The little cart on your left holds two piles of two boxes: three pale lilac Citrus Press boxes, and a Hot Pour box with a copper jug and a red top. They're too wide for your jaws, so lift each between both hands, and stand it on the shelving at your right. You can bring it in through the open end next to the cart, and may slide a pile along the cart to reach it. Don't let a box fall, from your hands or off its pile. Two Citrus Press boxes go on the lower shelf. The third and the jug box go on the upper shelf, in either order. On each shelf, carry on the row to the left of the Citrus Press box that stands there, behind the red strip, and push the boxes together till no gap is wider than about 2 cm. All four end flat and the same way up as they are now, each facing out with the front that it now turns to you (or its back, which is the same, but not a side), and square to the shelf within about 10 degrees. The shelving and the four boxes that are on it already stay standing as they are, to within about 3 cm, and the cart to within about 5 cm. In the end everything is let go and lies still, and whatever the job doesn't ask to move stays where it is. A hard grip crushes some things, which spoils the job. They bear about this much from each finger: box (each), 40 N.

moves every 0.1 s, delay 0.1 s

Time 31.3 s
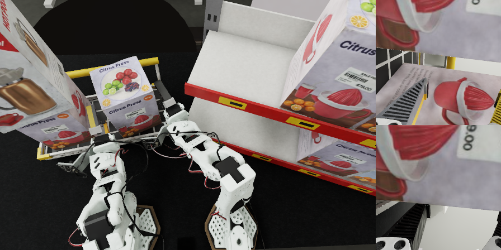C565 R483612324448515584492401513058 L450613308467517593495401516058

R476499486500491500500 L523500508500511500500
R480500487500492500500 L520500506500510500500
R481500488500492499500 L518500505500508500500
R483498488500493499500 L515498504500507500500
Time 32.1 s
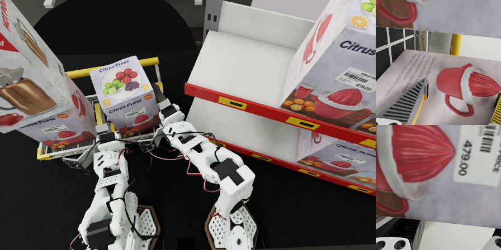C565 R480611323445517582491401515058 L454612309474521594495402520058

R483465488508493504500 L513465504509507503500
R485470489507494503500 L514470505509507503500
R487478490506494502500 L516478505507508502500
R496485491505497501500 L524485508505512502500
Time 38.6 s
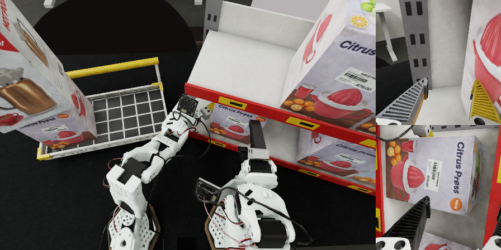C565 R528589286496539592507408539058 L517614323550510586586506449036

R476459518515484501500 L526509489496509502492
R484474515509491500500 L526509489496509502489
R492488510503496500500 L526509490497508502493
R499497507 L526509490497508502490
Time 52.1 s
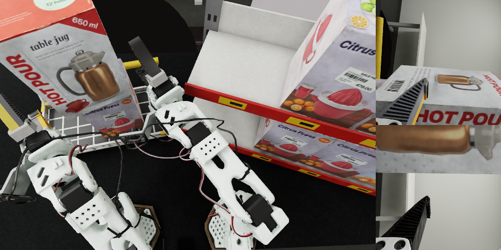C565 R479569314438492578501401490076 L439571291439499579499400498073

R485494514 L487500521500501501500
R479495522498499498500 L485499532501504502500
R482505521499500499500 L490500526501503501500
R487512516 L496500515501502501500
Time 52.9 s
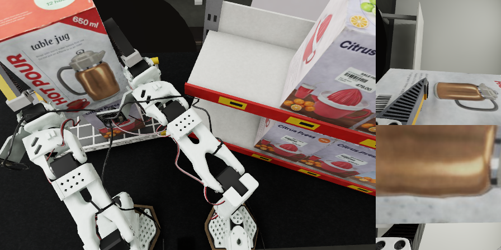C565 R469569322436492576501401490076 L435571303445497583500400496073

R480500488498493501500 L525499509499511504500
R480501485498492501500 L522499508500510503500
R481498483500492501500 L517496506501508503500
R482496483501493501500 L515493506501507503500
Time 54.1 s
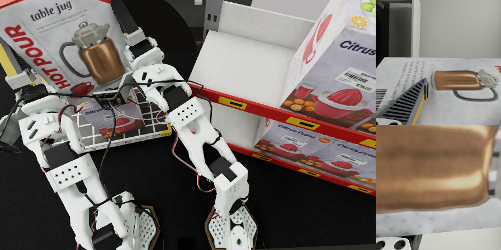C565 R473559326441488580504401488076 L442561308456495590503400496073

R518473489504503502500 L542472513505519505500
R517478490504503502500 L541476512505518505500
R519481490504504501500 L541480511504518504500
R521482491503505501500 L542481510504518504500
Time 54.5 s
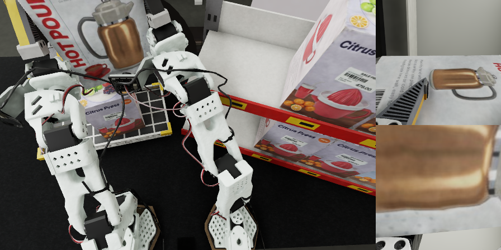C565 R485553328451488586502401487076 L452555315473494596504400495073

R515485491503503501500 L537484507504516504500
R509488491503501501500 L530487505504512503500
R500489489503498501500 L522488500505509503500
R493490488503496501500 L517489497505507503500
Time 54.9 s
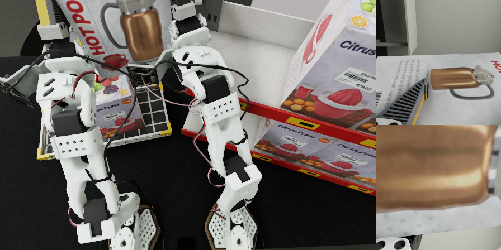C565 R494551329459489591501401488076 L460552319485494599504400495073

R489491488504495501500 L514491496505506502500
R490491488504495501500 L514490496505506502500
R489490488504495501500 L514491496504506503500
R489490488504495501500 L515491496504506503500
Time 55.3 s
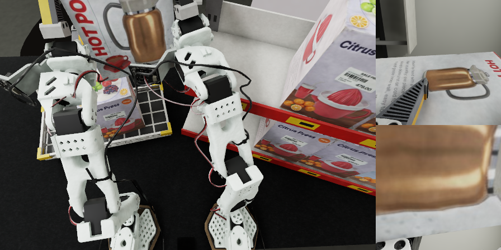C565 R495551329460489591500401488076 L461552319486494599505400495073

R491492490504496501500 L512492496504505502500
R491496492502496501500 L510497499502504501500
R491497493501496500500 L509497499502504501500
R491497493501496500500 L509497499502504501500
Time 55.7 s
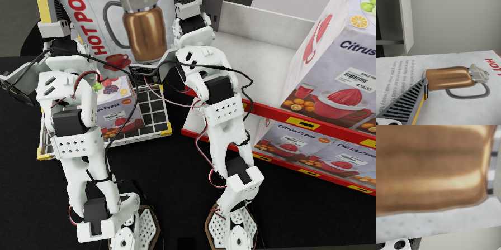C565 R495549328460487591501401486076 L462550318487491599506400492073

R490497493501496501500 L509498499501504501500
R490498494501496501500 L509499500501504501500
R491497494501496500500 L508498499501503501500
R490498493501496500500 L509499500501504501500
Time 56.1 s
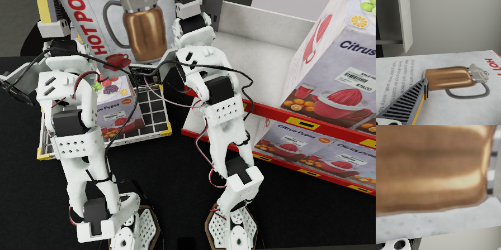C565 R495549328460486591501401486076 L462550318487491599506401491073

R491498494501496500500 L508499500501503501500
R490498494501496501500 L508499500501503501500
R490498494501496501500 L508498500501503501500
R491498494501496500500 L509498499501504501500
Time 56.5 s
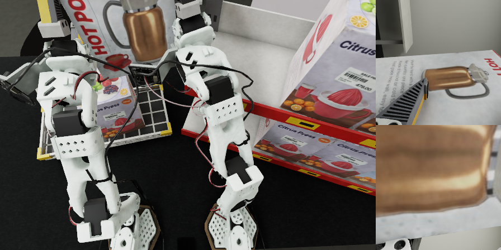C565 R495549328460487591501401486076 L462550318487491599506401491073

R497497491502498500500 L515497499502506501500
R504496488503500500500 L521497499502508501500
R517494483505503499500 L532495499504513501500
R526493479506506499500 L540494499505517500500
R531494478506509499500 L547495499505520500500
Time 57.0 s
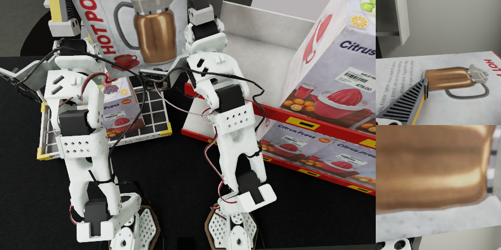C565 R502548324466483593499402482076 L468549318496488599505401488073

R532495479505510499500 L548496500504520500500
R531497482503511499500 L548499501502520500500
R529500486501511499500 L547499501502519500500
R530502488499512500500 L548501500501519500500
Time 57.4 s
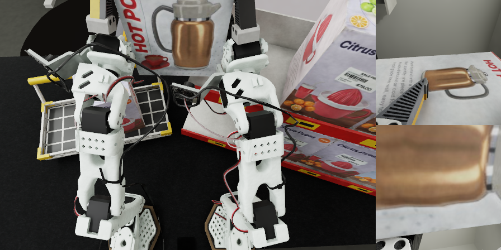C565 R517546316483477596495403476076 L483547318517482597502402481073

R532503489499513501500 L551502500500519501500
R531505490499513501500 L549503499500518501500
R529505491499513502500 L547504497500517501500
R520506494499509502500 L538505496500513501500
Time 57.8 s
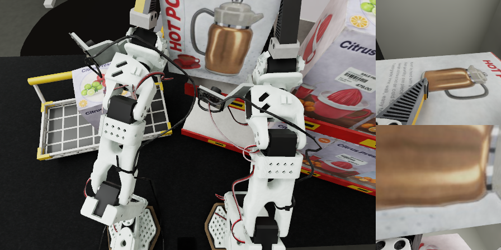C565 R531546312503477597490403478076 L498547320535482592498402481073

R513507496499506502500 L530505495500510501500
R505512498495502503500 L520512495496507502500
R501517499492500503500 L514517495493506503500
R500519499491500503500 L511520495491504504500
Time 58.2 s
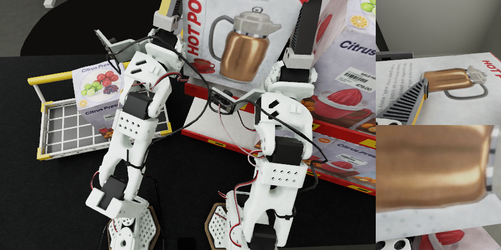C565 R536550310512482598490402483076 L504551321541486590499401485073

R501521499490500504500 L510521496490504505500
R507518501491503504500 L504518501491501504500
R512514502493505502500 L499514505494499502500
R516512502494507502500 L494512507495497501500
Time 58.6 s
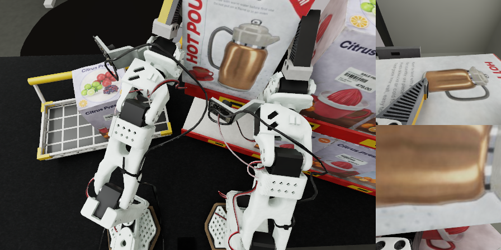C565 R536552307512484598492401485076 L503552319542490590500401488074

R520511500494509503500 L489511510495495501500
R512508489496506504500 L491511510493496500500
R502503476498502505500 L492510510492496499500
R491505466499497507500 L493511510490497497500
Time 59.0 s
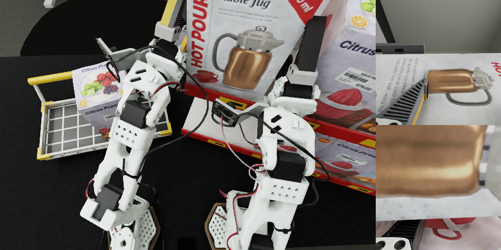C565 R538553305516488598493401489076 L504554319543492590500400491074

R484511462498492510500 L493510510490497496500
R484517478495490508500 L496510509492498499500
R485520496493490505500 L499510507495498501500
R493519505492495503500 L507510505496501502500
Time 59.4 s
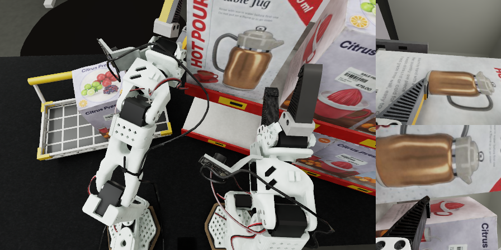C565 R530555292502488599503401488076 L504554319543496590496400497074

R501511503494500502500 L514510502496504502500
R505508503495503502500 L521510500497507503500
R505507503496503502500 L523509499497507504500
R505507504496503501500 L517509501497505504500
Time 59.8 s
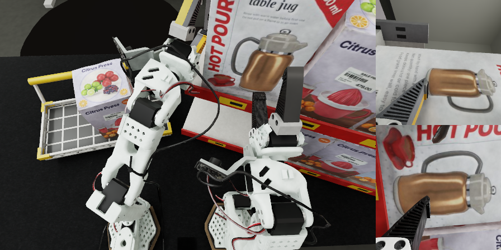C565 R528558293497492600505400492076 L511554317551496586496400497074

R505507504496503501500 L512509501497503503500
R504505503497503501500 L506510503497501503500
R504504502498502501500 L503509504497500502500
R502503501 L489510510496495501500
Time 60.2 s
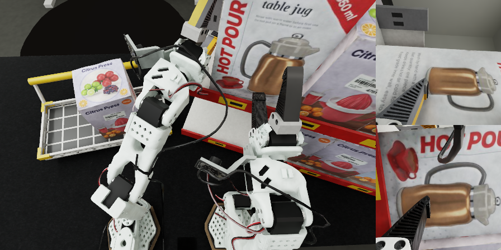C565 R528559293498493600506400493076 L515554316555496583498400497074

L477510514495490500500
L480510513495492501500
L486509512495494501500
L488508511496494501500
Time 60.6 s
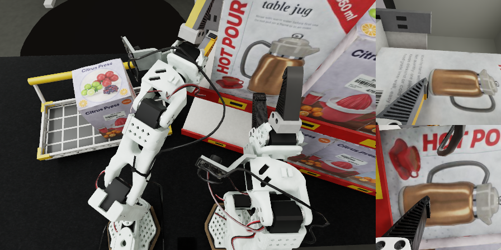C565 R529559293498494600506400494076 L514555316554497584498400498074

L488507511497494501500
L488507511497494501500
L488507511496494501500
L494506507497497501500
L496503504
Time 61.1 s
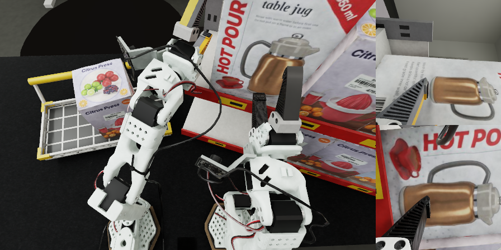C565 R529559293498494600506400494076 L511555318551499586499400499074

L498503503
L498502502
L499502502
hold
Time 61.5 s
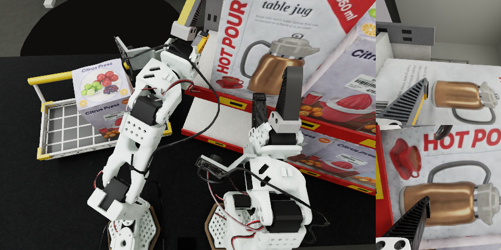C565 R529559293498494600506400495076 L510556319550499587499400500074

hold
R494503500499496499500 L489504499497497501500
R487507501498492499500 L480509497494494503500
R474514501497483498500 L462514492491489504500
R464518501496477497500 L450520489488484505500
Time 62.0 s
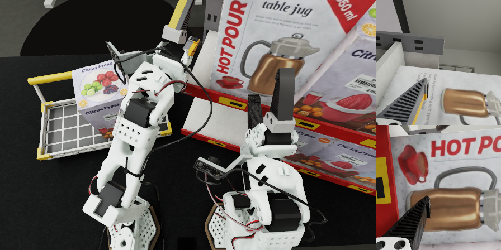C565 R526562294492498600506400499076 L504559318544507590502400507074

R460522504495476496493 L444525486487481504494
R458525507495477496493 L445526483488480503494
R458529510494479494490 L446528480490478501491
R457532513494481493494 L447529478492477501494
